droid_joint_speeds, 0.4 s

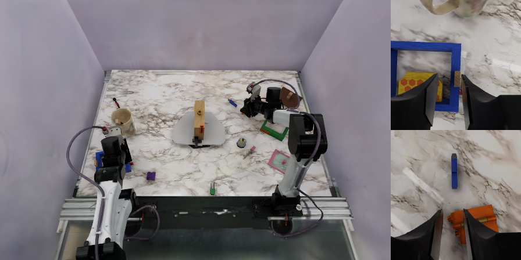R joints 0 113 64 12 -35 -25, 485 -213 46, 64 58 -50, 67 -74 1, 29. L joints 8 35 22 -27 -7 -5, 216 356 83, 74 23 -64, 29 -96 -2, 31. Camera -162 46 951, 50 -1 -87, -1 -100 1

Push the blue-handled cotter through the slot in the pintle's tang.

[0.00, 0.00, 0.00, 0.00, 0.00, 0.00, 0.64, 0.02, 0.00, 0.00, 0.00, 0.02, 0.02, 0.61]
